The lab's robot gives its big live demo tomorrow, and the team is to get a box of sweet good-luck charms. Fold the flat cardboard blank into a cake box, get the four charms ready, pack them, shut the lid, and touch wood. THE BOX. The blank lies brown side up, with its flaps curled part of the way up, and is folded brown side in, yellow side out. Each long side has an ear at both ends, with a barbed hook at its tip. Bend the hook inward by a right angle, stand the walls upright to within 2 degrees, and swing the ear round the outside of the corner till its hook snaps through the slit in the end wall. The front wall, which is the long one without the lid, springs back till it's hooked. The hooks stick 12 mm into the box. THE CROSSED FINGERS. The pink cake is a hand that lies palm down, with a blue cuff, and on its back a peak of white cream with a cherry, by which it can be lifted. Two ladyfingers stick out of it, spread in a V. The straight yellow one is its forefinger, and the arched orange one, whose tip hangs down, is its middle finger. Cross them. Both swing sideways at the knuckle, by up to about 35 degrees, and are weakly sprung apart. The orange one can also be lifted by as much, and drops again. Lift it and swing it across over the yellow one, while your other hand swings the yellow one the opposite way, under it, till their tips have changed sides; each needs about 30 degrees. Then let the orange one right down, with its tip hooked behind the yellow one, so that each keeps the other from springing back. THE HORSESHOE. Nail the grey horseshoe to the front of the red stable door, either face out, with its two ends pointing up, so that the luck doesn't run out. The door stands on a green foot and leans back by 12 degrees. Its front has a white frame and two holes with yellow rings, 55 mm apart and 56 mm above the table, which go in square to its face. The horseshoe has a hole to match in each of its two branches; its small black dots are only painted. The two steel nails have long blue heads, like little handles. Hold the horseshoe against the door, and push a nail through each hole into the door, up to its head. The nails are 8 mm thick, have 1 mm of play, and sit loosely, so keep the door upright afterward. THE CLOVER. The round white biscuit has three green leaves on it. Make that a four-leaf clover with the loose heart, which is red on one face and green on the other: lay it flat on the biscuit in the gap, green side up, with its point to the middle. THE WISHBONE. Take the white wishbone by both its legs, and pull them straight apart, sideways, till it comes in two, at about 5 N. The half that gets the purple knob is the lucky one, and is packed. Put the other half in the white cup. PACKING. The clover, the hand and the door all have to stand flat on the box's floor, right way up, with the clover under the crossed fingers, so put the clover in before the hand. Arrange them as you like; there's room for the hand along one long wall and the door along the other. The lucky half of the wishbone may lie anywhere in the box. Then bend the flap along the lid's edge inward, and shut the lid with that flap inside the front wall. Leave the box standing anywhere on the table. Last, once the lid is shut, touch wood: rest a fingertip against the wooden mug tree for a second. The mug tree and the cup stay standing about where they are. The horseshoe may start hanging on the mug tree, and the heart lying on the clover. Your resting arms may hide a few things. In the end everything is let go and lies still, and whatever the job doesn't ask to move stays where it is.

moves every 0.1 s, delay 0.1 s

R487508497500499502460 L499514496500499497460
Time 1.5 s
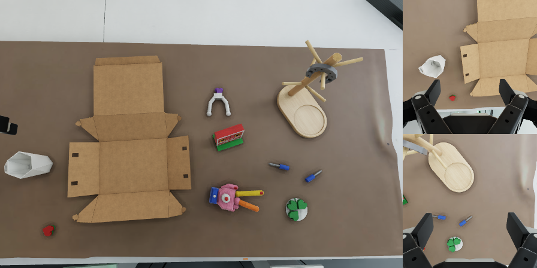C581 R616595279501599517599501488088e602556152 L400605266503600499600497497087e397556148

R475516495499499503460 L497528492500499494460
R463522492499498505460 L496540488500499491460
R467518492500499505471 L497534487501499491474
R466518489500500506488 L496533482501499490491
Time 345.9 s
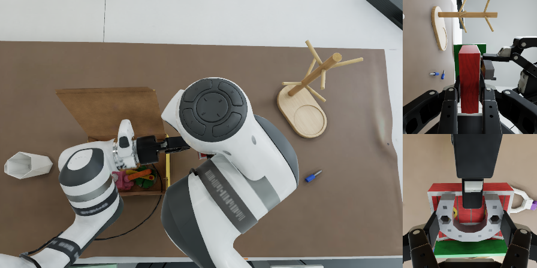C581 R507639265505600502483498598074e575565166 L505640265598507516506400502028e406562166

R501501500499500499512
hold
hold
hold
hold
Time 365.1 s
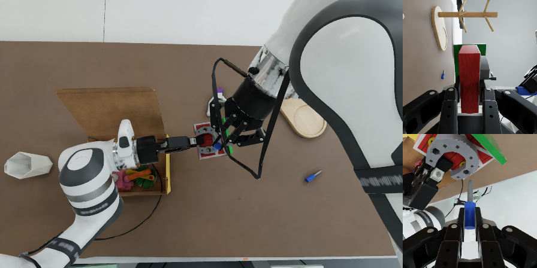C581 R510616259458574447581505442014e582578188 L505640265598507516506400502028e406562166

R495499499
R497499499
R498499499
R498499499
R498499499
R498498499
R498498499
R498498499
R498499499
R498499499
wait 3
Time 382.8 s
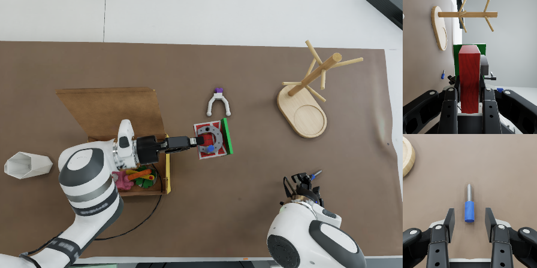C581 R598675234562571535549501413040e597553128 L505640265598507516506400502028e406562166

R499503501
R500511501
R501518501499499500500
R501520500
R503522500
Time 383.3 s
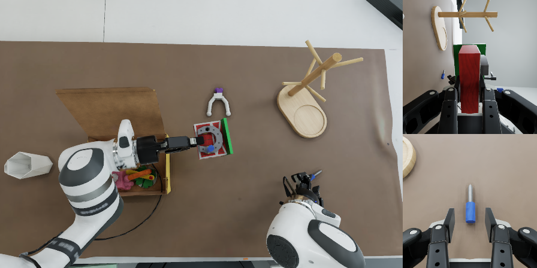C581 R598676235562570536549501413040e596553130 L505640265598507516506400502028e406562166

R505521501
R505518502
R504514501
R504512502
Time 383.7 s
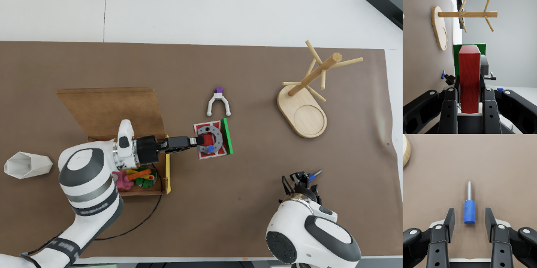C581 R599681235562570536550500413040e596553134 L505640265598507516506400502028e406562166

R504510503
R505511504
R506512504
R505511504
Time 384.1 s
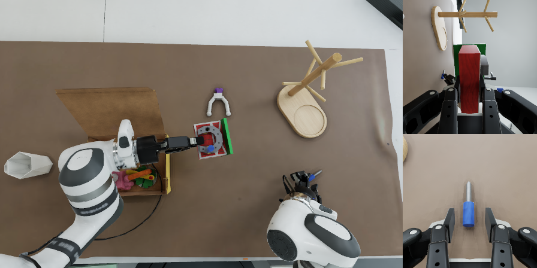C581 R601683236562570536550500413040e595553136 L505640265598507516506400502028e406562166

R503509503
R501507503
R500505503
R500505502
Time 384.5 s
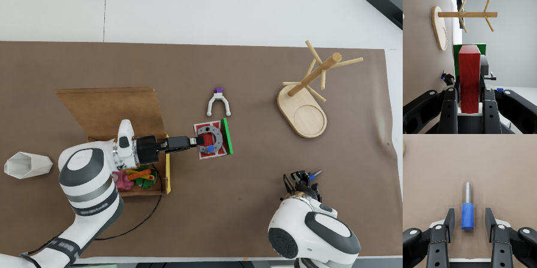C581 R602684236562570536550500413040e595553137 L505640265598507516506400502028e406562166

R500505502
R500505502
R500505502
R500505502
R500505502
R500504502
R500503501
R499502501
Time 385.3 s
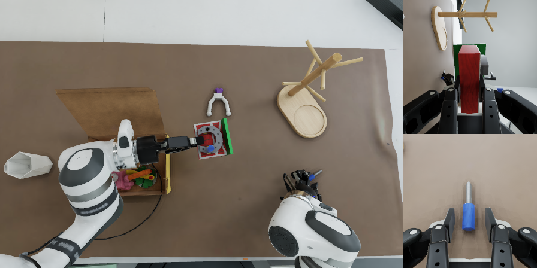C581 R602685237561571535550500413040e595553138 L505640265598507516506400502028e406562166

hold
hold
hold
R499499499500500500460
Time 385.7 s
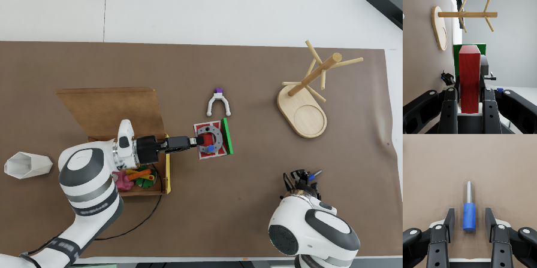C581 R602685237561571535549500413040e595554139 L505640265598507516506400502028e406562166

R499499499500500500460
R499499499500500500460
R499499499500500500477
R499499499500500500486
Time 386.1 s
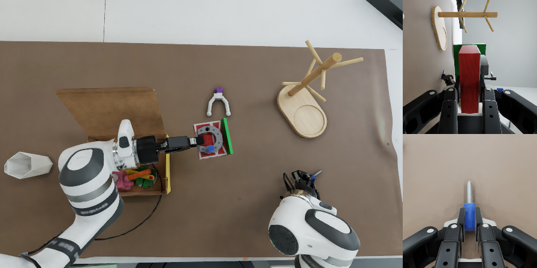C581 R602685237561571535549500413015e595554139 L505640265598507516506400502028e406562166

R499500499500500500486
R499499499500500500486
hold
hold
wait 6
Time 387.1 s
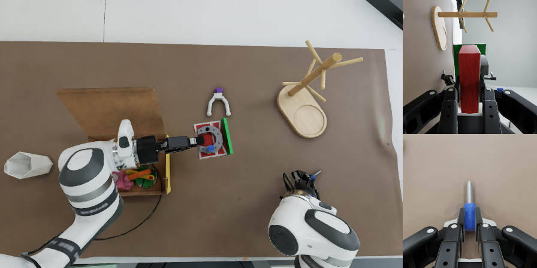C581 R601685237561571535550500413014e596554138 L505640265598507516506400502028e406562166

R498484499
R496469500499500501490
R483454500496500507490
R473442499493500513490
R463435499491499517490
R457434498490499520490
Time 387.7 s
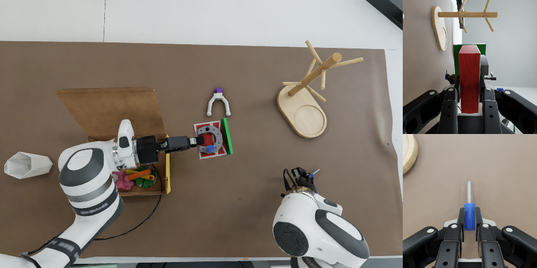C581 R595676239555578531548501412014e597553132 L505640265598507516506400502028e406562166

R454437498488499521490
R452441498487499522490
R451445499487498522490
R450446500486498523490
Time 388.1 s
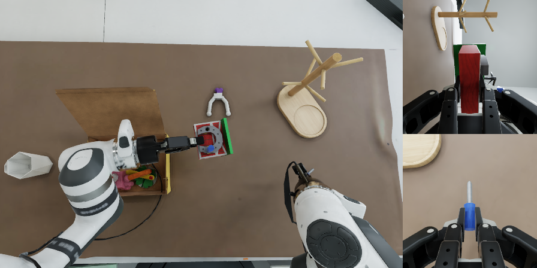C581 R581657240536591523547504412014e601554122 L505640265598507516506400502028e406562166

R449448501486498523490
R448447502486498523490
R445451507486498523490
R443455513486497524490
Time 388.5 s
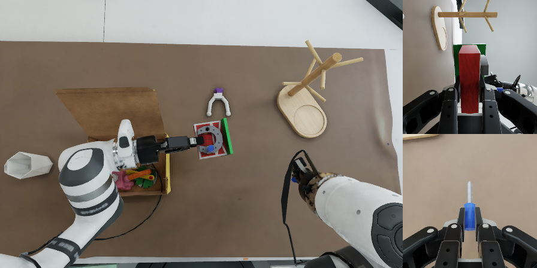C581 R566640240513598512545505411014e603554124 L505640265598507516506400502028e406562166

R445465518486497522490
R449472522487497520490
R454478522488497517490
R454480524489496517490
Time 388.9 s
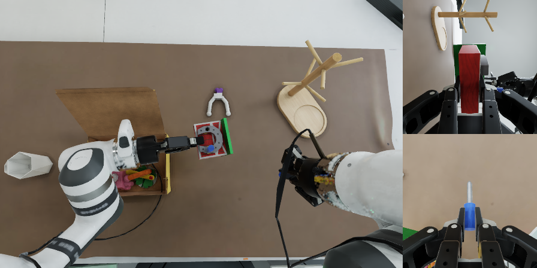C581 R552629245492600502543506410014e601553131 L505640265598507516506400502028e406562166

R454480524489496517490
R454479525490496517490
R454478526490496518490
R454478527491496518490
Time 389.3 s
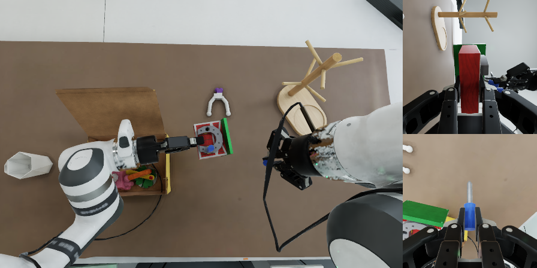C581 R540624252476597494541504409014e597554143 L505640265598507516506400502028e406562166

R454478527491496518490
R454477527491496518490
R455476528491495518490
R456476528492495519490
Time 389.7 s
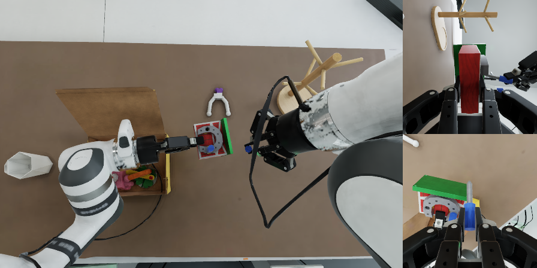C581 R528619259461591486540503408014e592557155 L505640265598507516506400502028e406562166

R457476529492495519490
R460476528493496519490
R464477526493496517490
R469479522495496515490
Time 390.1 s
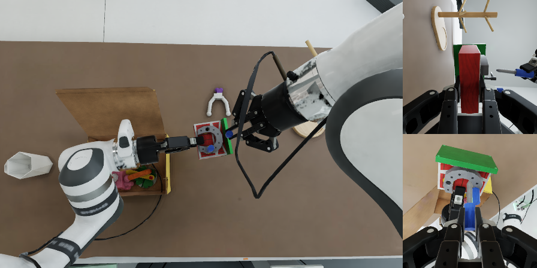C581 R516614266448583479539502408014e588562166 L505640265598507516506400502028e406562166

R474486517496496513490
R478492512497496511490
R482495507497496510490
R487496504498496508490
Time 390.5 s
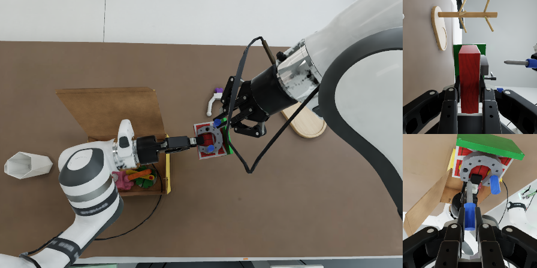C581 R510614272441577476539501408014e586567174 L505640265598507516506400502028e406562166

R491496501499496507490
R493496500500496507490
R494496499500496507490
R494498499500497507490
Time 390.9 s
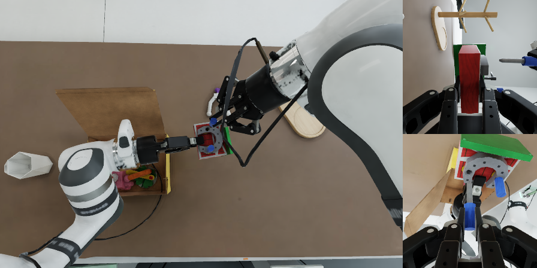C581 R509616273441576475539500408014e585568176 L505640265598507516506400502028e406562166

R494498499500497507490
R494497498500497507490
R494495498501497507490
R494493498501497507490
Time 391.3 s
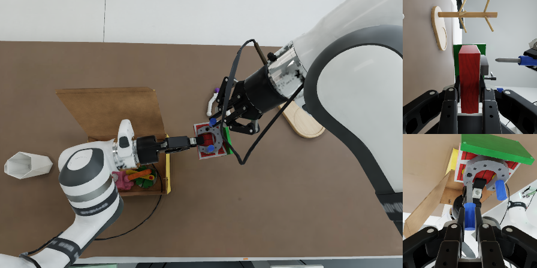C581 R508618273441576474540500408014e585569177 L505640265598507516506400502028e406562166

R494492498501497507490
R494492498501497507490
R494492498501498507490
R494492498501498507490
R494492498501498507490
R494492498501498507490
R494492498501498507490
R497494498501498505490
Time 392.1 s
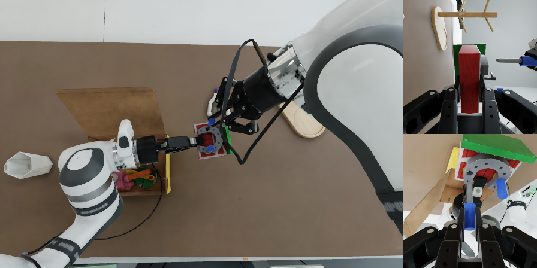C581 R508617273439575474541501409014e585569177 L505640265598507516506400502028e406562166

R499496498500499503490
R500497498
R499498498
R499498497
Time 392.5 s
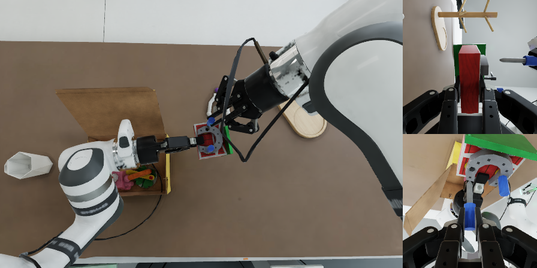C581 R507616273437573473541502409014e585569177 L505640265598507516506400502028e406562166

R499498497
R499498498
R500498498
R500498498
R500498498
R500498498
R499498498
R500498498
R500499498
R500499498
R500499498
R500499498
R501503497
R501506497
R501508496
R501508497
R501508497
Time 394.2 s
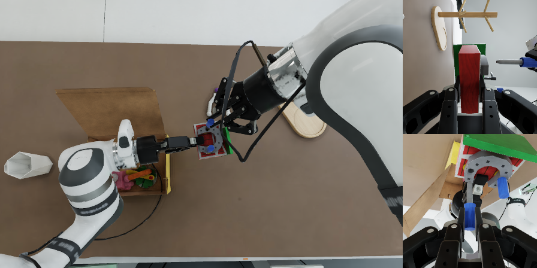C581 R507618273437573473542502409014e585569177 L505640265598507516506400502028e406562166

R500507497
R500505497
R500502497
R501500498
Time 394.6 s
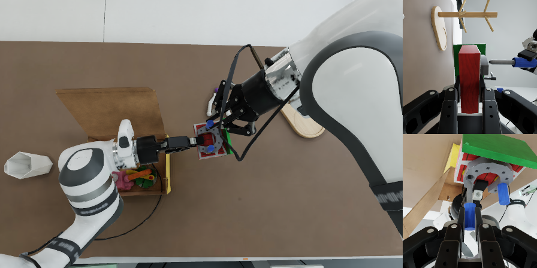C581 R507621272437573472542502409014e585569177 L505640265598507516506400502028e406562166

R501498498
R501498498
R501498498
R501498498
R501498498
R501498498
R501499498
hold
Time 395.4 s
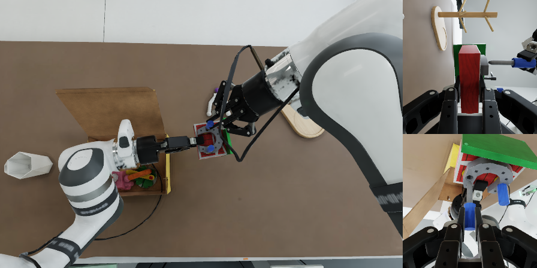C581 R507621272437573473542502409014e585568177 L505640265598507516506400502028e406562166

hold
hold
hold
R499502500
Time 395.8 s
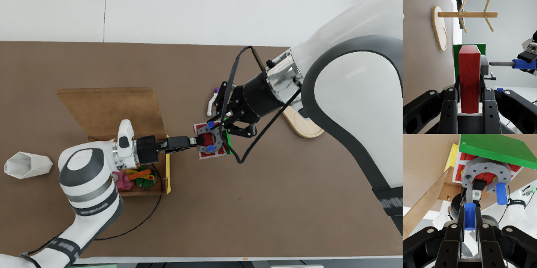C581 R507621272437573473542502409014e586568176 L505640265598507516506400502028e406562166

R499503500
R499504500
R498505500
R498505500
R498505500
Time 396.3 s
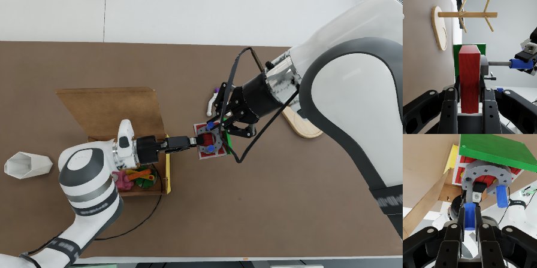C581 R507622272437573473541502409014e586568176 L505640265598507516506400502028e406562166

R498504501
R498503501
R497503501
R497503501
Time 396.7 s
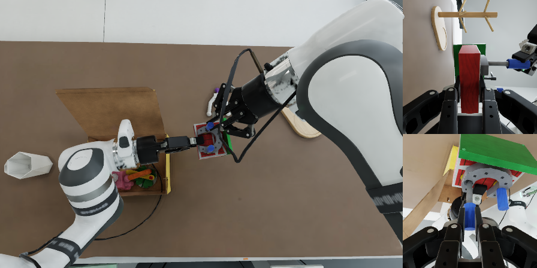C581 R507623272437573473541502409014e586568176 L505640265598507516506400502028e406562166

R497505501
R497506500
R497508500
R497509500
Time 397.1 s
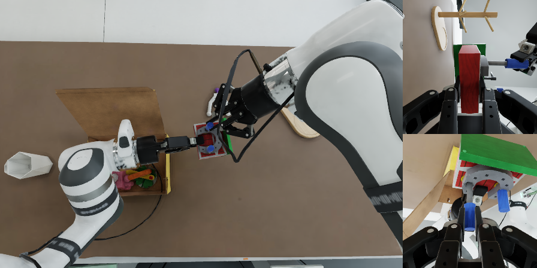C581 R507624272437573473541503409014e585568176 L505640265598507516506400502028e406562166

R497509500
R497509500
R497506500
R497505500
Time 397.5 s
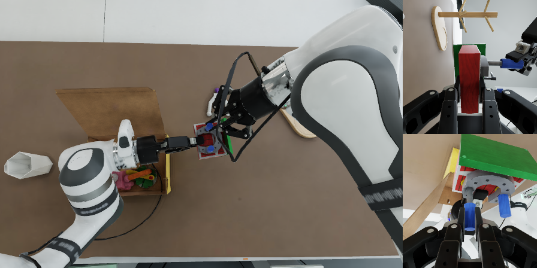C581 R507626272437573474541503409014e585568176 L505640265598507516506400502028e406562166

R497504500
R498503500
R498503500
R498503500
R498503500
R498503500
R498503500
R498503500
R498503501
R499502501
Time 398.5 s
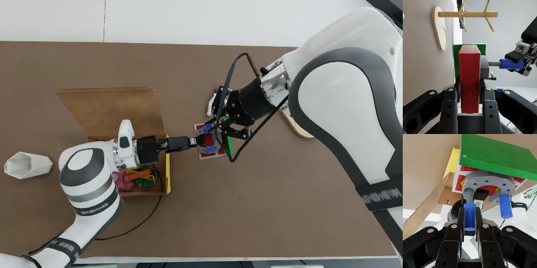C581 R506626272437573473541503409014e585568176 L505640264598507516506400502028e406562166

R500502501
R500502501
R500502501
R500502501
R500502501
R500502501
R500502501
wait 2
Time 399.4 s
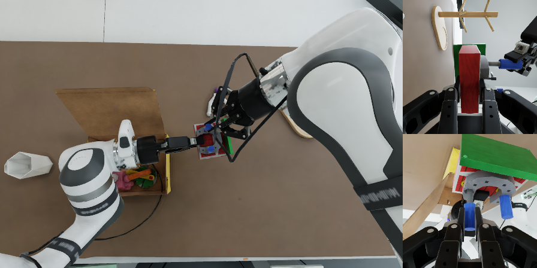C581 R506627272437573473541503409014e585568176 L505640264598507516507400502028e406562166

hold
R500505501
R499507501
R499510501
R499511500
R499511500
R500508499
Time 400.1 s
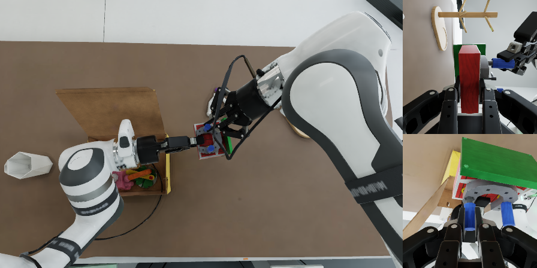C581 R506630272437573473542502409014e585569177 L505640265598507516507400502028e406562166

R500503499
hold
R501499498
R501499498
R501499498
R501499498
R501499498
R501499498
R501499498501501500526
